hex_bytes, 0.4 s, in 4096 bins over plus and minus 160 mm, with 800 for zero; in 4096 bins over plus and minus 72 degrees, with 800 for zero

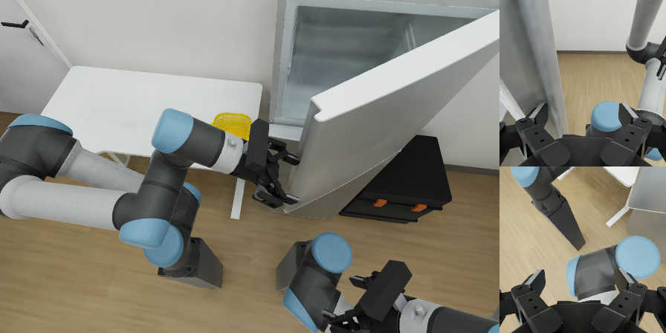R 179 575 7, -39 89 25, 74 14 66, 85. L 98 509 235, 84 53 -9, -11 1 -99, 85. Camera 1116, 0 88 47, 100 1 0

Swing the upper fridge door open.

8008008008008008000038518BF8848077F47F9000
